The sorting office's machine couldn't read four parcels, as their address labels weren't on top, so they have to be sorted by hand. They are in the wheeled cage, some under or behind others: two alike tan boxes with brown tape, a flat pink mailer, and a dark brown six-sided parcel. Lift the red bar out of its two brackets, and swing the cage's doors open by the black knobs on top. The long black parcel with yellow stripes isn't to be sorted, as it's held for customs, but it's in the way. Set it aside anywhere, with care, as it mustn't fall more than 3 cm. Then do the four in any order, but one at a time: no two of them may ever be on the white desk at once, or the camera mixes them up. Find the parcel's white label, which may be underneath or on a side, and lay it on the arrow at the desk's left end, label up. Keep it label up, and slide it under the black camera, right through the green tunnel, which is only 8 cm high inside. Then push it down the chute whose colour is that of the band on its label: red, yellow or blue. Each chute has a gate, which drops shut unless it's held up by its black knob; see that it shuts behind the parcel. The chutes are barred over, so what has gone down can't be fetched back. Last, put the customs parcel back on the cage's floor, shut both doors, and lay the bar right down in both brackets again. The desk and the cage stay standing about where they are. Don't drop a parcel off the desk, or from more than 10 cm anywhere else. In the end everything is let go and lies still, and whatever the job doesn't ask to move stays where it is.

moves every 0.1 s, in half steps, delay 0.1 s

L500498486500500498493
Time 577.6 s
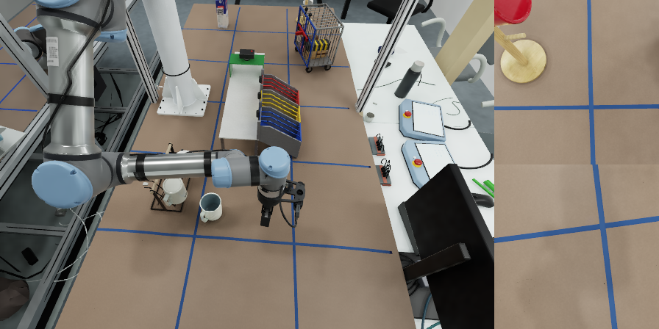C555 R518705343500600504480504402088 L559687736524597501492504400088

L500494472499498496493
L499486430499496492483
L500476393500492486483
L499468351500490482475
L499462319499488478477
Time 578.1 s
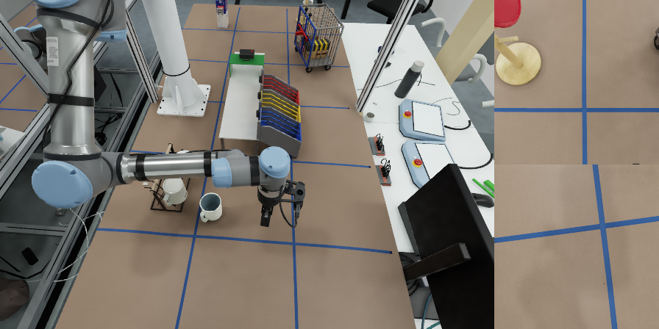C555 R518705343500600504480504402088 L559685727528596502494504400073

L500458298499486474472
L499456284498486472474
L502460278498486472485
L503466274498486470488
L507480273498484470500
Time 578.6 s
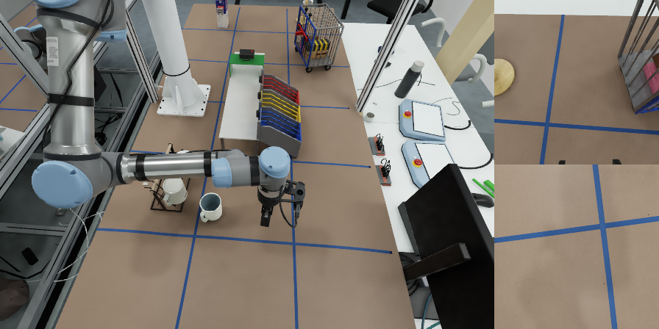C555 R518705343500600504480504402088 L560679696540591505502504400045

L513490270498484470500
L519510272498484470500
L526526275498484470500
L529542285496486472500
L532554294496486472500
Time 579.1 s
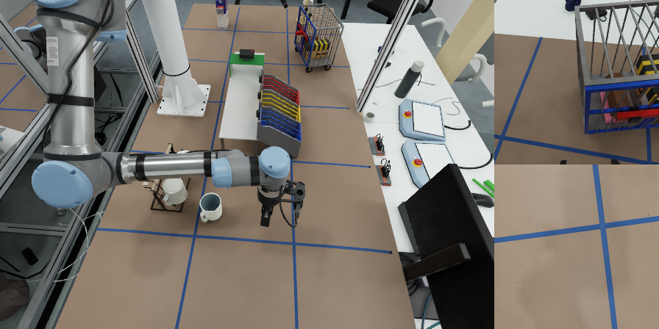C555 R518705343500600504480504402088 L563680663553584509511503401045

L531556319497488476500
L528556343497490478500
L523544380498492484500
L517534409498494488500
L511522442499496492500
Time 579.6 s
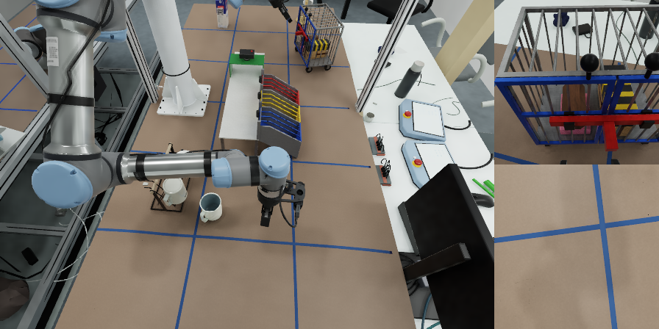C555 R518705343500600504480504402088 L567688639562578511517500401045

L506514465
L504508481
L501504490
L501502494
hold
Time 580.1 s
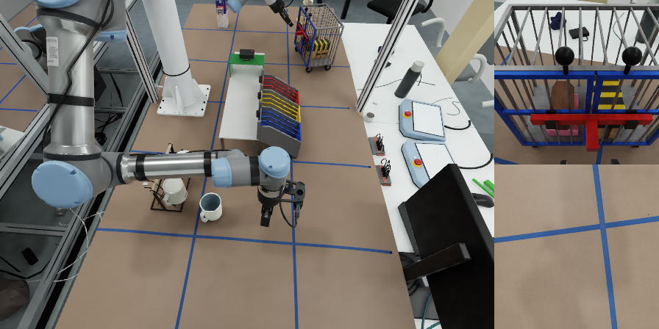C555 R518705343500600504480504402088 L568690635563577511518500402045

hold
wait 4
L510508503
L520518501
L541538503
L559552503
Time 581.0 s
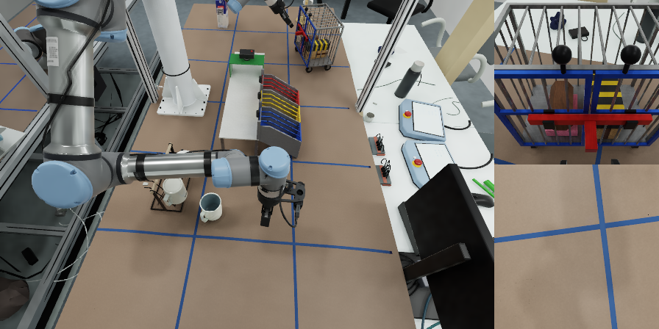C555 R518705343500600504480504402088 L569691634563577511518500402045

L571564503
L577570504
L567560504
L555550503
L537532503500500500460
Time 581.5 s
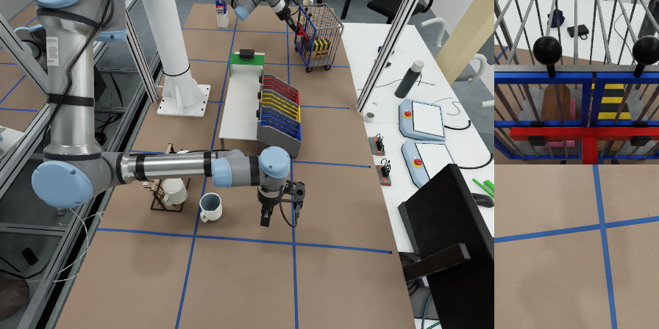C555 R518705343500600504480504402088 L579701635563577511518500402045

L522518501500500500460
L512508500500500500460
L506502501
L504498501500500500467
L502496502500500500481
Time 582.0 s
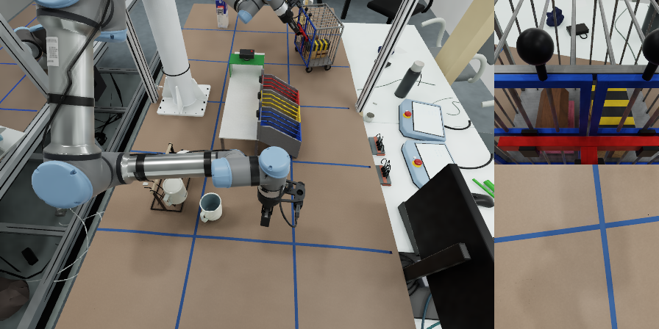C555 R518705343500600504480504402088 L582703635563577511518500402017

L502482500500500500483
L502468500500500500483
L496446501500500500483
L492426497
L469396494
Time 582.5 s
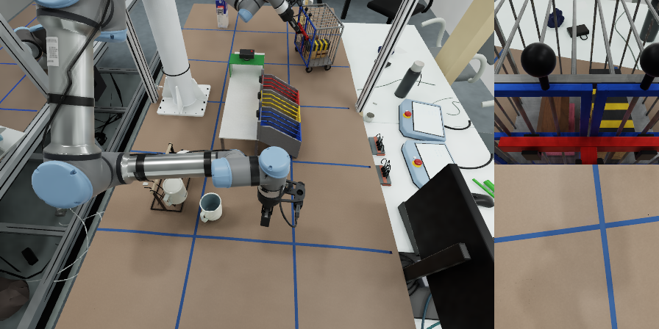C555 R518705343500600504480504402088 L582699635563577512518500402017

L446374489
L444338489
L449312492
L484300502
L519296510
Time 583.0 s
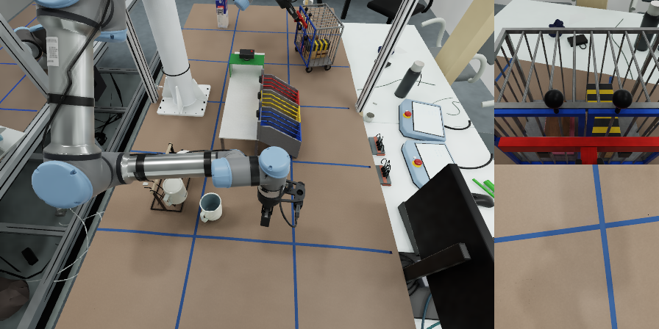C555 R518705343500600504480504402088 L576677634563577512518500402017

L582344526500500502490
L632390540499500504490
L672440549
L695476556499500506490
L682516551
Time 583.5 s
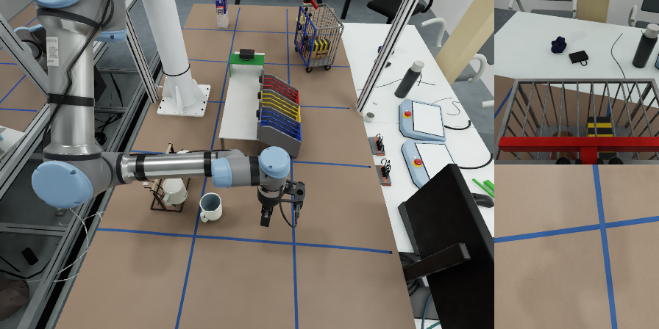C555 R518705343500600504480504402088 L592659638562578511518500402017

L661550546
L613580534
L571600521
L540594513
L519582504
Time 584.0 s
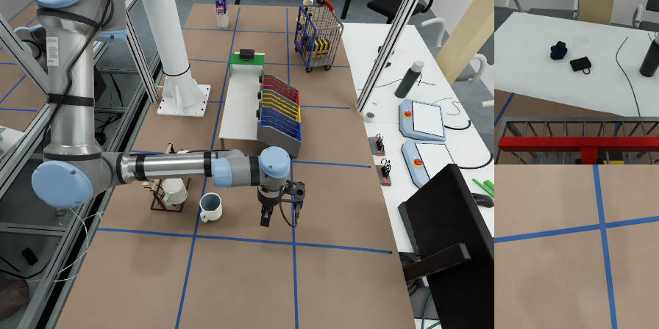C555 R518705343500600504480504402088 L612668644561579511518500402017

L506558501
L500538502
L498522502
L498512500
L498508500
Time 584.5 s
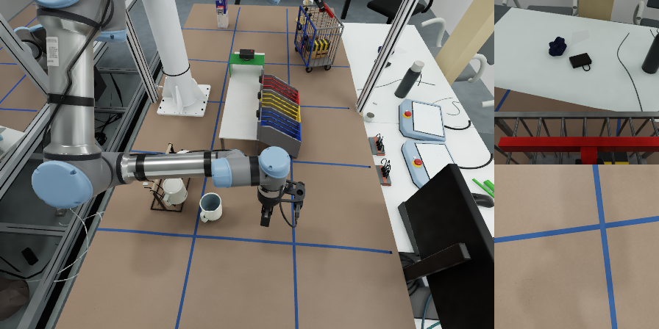C555 R518705343500600504480504402088 L613674644561579511518500402017

L498506500
hold
hold
hold
hold
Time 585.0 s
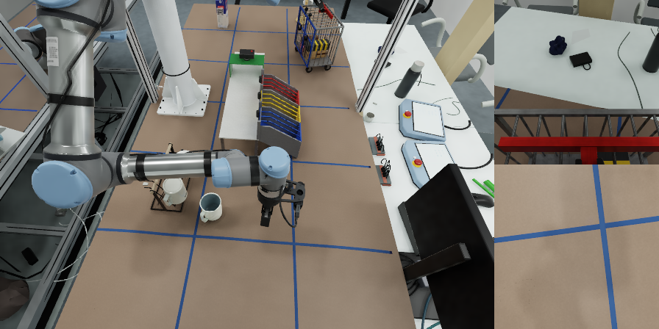C555 R518705343500600504480504402088 L613676644561579511518500402017

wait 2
L500502500
L500508500
L500512500
L500516500
L500514500500500502514
L500510500500500502514
L500506500500500502514
L500504500500500502514
L498490498500500500510
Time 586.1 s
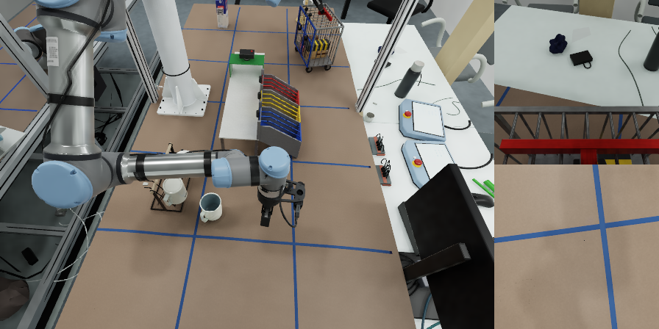C555 R518705343500600504480504402088 L613677645560579511518500402031

L496474497
L483436496496494502500
L473400495495488505500
L454406500480458521507
L436424500468428534507
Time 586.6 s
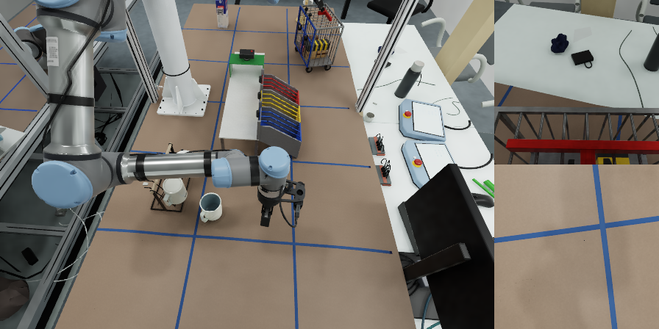C555 R518705343500600504480504402088 L610670644558581512522499402031

L422452502456402548511
L414472503449386555511
L411484501447380559506
L413492501449378559505
L425494499454392552500
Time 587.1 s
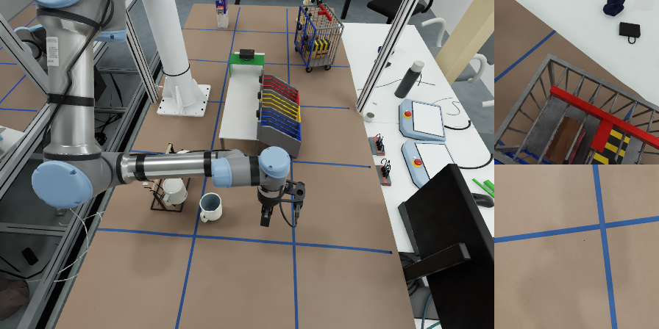C555 R518705343500600504480504402088 L598665645526596513569491429041

L437494498461406545500
L451494498470428534500
L464494499477444527500
L476494501484462518500
L486494500489476511500
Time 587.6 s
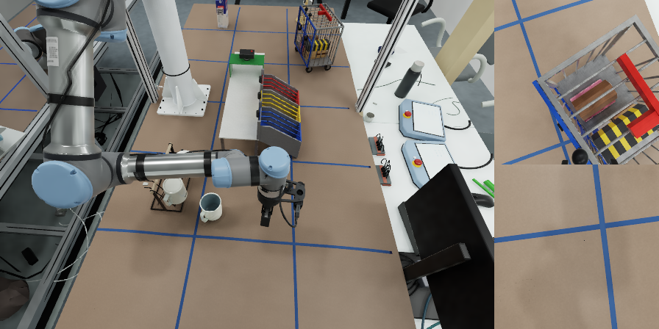C555 R518705343500600504480504402088 L590665645502600502593499464042

L494494501495488505500
L498496500498494502500
L500496502
L502496502
hold
